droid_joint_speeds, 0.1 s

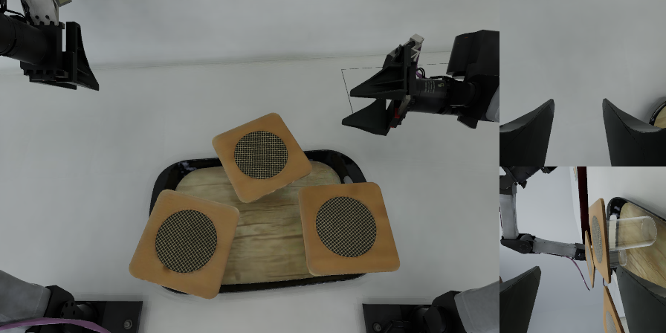R joints -7 107 65 -12 -79 38, 365 -181 183, 22 96 -15, -5 -14 -99, 78. L joints 9 108 97 -52 15 12, 433 341 165, 47 -19 -86, -15 -98 13, 49. Camera 72 1 576, 40 1 -92, 1 -100 -1

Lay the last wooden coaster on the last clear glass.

done
